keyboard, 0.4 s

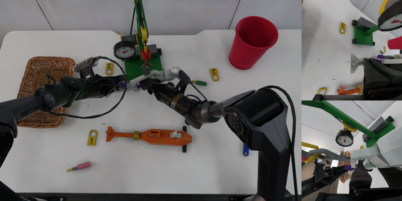R -17 730 412, -67 32 67, 50 86 9, 42. L -139 720 396, 38 78 49, 86 -50 13, 6. Camera 853, -1 90 43, 100 2 0

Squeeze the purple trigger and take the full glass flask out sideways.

R> f1 s1 x1 L> x6
